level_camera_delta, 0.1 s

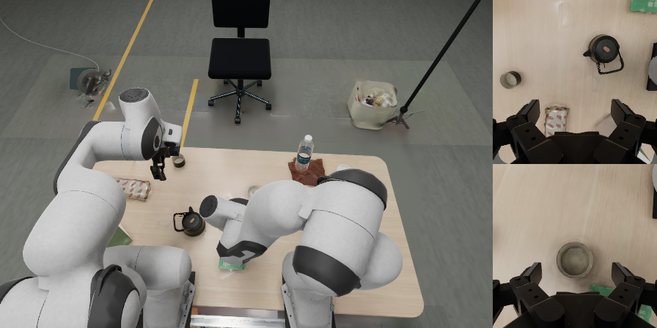R 29 1044 366, 40 91 7, 16 1 -99, 85. L -269 806 515, 0 100 0, 0 0 -100, 85. Camera 1121, 1 84 55, 100 -1 0

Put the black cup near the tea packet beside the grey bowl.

R501504503499500499501
